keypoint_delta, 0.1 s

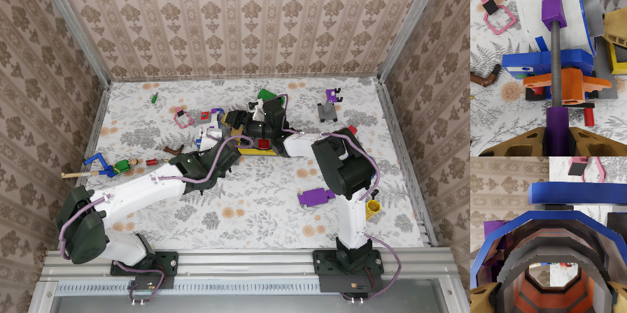R -51 820 575, -92 25 31, 26 97 -1, 64. L -102 785 439, -5 70 71, 99 12 -5, 14. Camera 948, -3 87 49, 100 3 0

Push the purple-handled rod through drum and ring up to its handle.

R500500500510539500489461500 L501499507487496503515500502
